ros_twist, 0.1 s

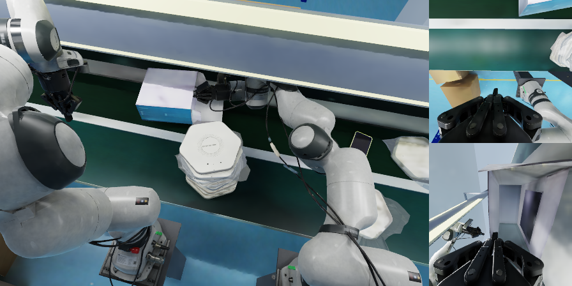R 584 278 168, -36 93 4, 1 4 -100, 3. L 253 583 337, -32 -1 -95, 1 -100 0, 0. Camera -116 1 1003, 50 12 -86, 23 -97 0

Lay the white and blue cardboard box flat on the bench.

right_twist: {linear: {x: -0.113, y: 0.209, z: 0.018}, angular: {x: -0.08, y: 0.01, z: 0.02}}
right_gripper: {position: 0.000}
left_twist: {linear: {x: 0.000, y: 0.000, z: 0.000}, angular: {x: 0.00, y: 0.00, z: 0.00}}
left_gripper: {position: 0.000}
